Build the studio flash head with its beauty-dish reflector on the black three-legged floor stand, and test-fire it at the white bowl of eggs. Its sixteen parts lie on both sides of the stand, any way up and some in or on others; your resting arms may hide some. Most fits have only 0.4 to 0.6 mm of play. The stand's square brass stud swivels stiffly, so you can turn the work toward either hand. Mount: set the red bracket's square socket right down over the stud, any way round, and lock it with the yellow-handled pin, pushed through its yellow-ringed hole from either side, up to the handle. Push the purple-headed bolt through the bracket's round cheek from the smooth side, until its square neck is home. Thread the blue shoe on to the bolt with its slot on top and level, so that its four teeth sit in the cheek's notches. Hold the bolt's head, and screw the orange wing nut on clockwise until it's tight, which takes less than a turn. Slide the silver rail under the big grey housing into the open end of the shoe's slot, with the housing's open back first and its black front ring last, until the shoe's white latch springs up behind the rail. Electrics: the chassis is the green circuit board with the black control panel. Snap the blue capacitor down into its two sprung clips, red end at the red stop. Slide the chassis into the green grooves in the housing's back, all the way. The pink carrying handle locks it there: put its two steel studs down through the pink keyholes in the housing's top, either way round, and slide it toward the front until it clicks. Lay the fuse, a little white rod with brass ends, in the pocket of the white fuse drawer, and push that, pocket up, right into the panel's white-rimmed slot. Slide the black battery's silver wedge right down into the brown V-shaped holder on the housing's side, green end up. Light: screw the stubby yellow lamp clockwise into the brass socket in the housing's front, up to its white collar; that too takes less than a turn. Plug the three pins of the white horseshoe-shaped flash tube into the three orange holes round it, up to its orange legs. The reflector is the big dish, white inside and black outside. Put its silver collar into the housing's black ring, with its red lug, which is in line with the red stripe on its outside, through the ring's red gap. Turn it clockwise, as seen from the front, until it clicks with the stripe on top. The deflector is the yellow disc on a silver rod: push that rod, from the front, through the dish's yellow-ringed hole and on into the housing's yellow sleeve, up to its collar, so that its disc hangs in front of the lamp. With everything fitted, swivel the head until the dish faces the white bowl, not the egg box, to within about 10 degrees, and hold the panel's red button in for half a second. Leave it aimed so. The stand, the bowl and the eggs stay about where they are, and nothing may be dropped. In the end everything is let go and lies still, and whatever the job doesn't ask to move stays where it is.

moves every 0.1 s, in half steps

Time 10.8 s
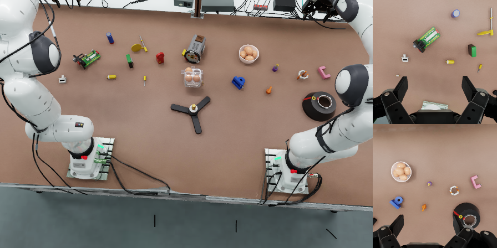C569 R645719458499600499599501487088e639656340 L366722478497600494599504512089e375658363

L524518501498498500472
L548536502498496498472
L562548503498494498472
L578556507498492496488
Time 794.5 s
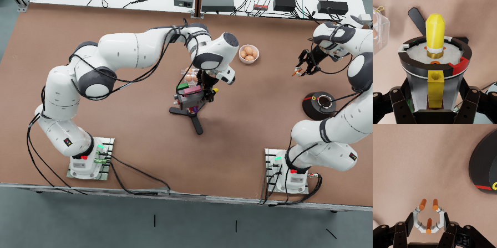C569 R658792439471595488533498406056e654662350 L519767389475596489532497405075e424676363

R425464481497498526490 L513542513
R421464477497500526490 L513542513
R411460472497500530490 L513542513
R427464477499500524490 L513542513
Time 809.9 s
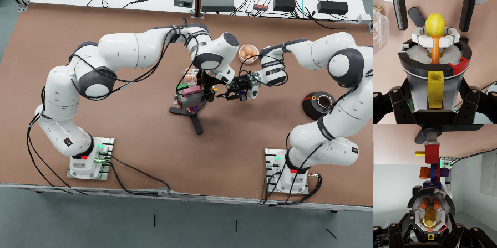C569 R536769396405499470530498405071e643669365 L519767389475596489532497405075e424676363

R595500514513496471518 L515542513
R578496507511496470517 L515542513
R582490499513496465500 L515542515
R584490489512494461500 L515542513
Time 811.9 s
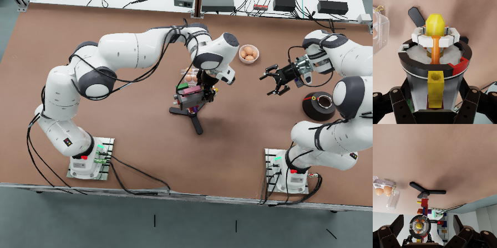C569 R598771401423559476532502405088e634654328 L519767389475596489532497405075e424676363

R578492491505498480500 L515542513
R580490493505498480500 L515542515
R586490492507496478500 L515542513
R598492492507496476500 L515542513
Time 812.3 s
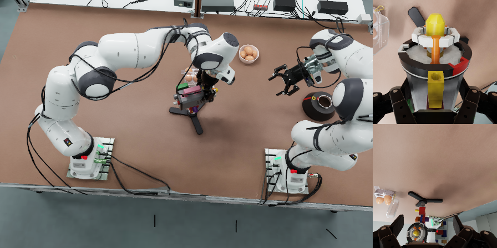C569 R609772400428566477532501405088e633653325 L519767389475596489532497405075e424676363

R578490495507496480500 L515542515
R582490499509496480500 L515542513
R588492498509496478500 L515542513
R600494500511494476500 L515542513
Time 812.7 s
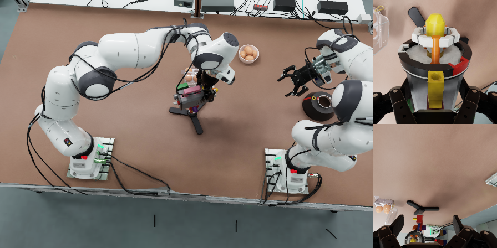C569 R621772399434572479531500405088e632653322 L519767389475596489532497405075e424676363

R582492505511494480500e501498480 L515542513
R586492506511494482500e505498484 L515542513
R590494506511492480500 L515542513
R598496508511492478500 L515542513
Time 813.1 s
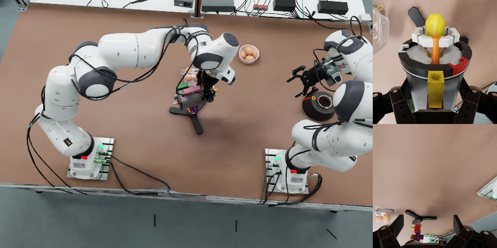C569 R633773399441578481531501405088e632653321 L519767389475596489532497405075e424676363

R576494509509492482500 L515542513
R580492509509492480500 L515542513
R590494506511492480500 L515542515
R604496506511492476500 L515542513
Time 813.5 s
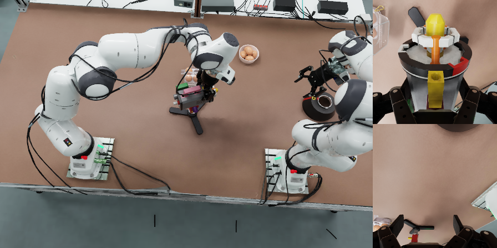C569 R644774399448584483532501405088e633653321 L519767389475596489532497405075e424676363

R586492504509494482500 L515542513
R588494504509494482500 L515542513
R594496504511492480500 L515542513
R606498506511492476500 L515542513
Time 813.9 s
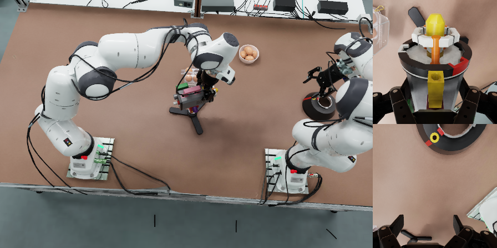C569 R656775398455588486532501405088e633653321 L519767389475596489532497405075e424676363

R586496504509492480500 L515542513
R588496506509492480500 L515542513
R592500506509492478500 L515542513
R604502506509492476500 L515542513
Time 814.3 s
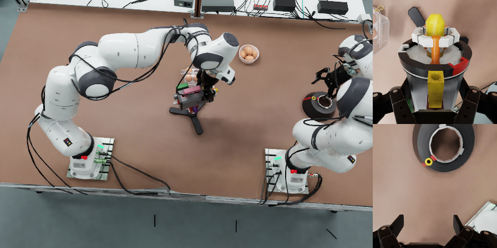C569 R668777398464593489533502406088e634653321 L519767389475596489532497405075e424676363

R586500504507492480500 L515542513
R588506504507492480500 L515542513
R592512506509490476500 L515542513
R596518506509490476500 L515542513
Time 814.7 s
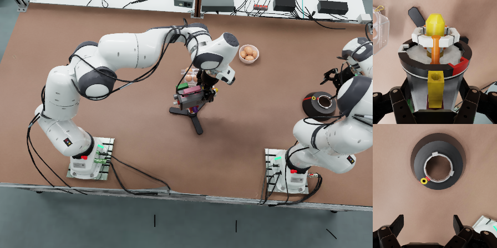C569 R680778398474596492534502406088e634653321 L519767389475596489532497405075e424676363

R598530504509490472500 L515542513
R594538500509490472500 L515542513
R574534501505490478500 L515542513
R558538502505490478500 L515542513
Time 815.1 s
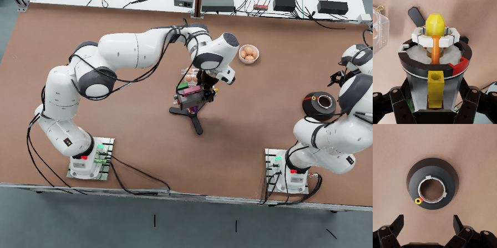C569 R691782398486599496535501406088e636653322 L519767389475596489532497405075e424676363

R548536504505490478500 L515542513
R542534506505492480500 L515542513
R530532505503492482500 L515542513
R522530505503494486500 L515542515
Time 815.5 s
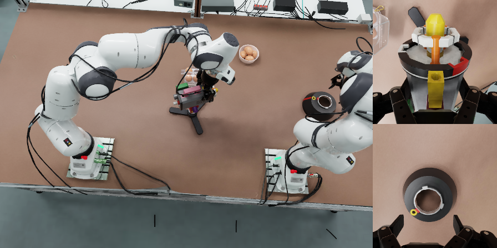C569 R696787398494600499537501407088e637653322 L519767389475596489532497405075e424676363

R518526507501494486500 L515542515
R514522507502496488500 L515542513
R510520510500496492500 L515542513
R508520510500498494500 L515542513
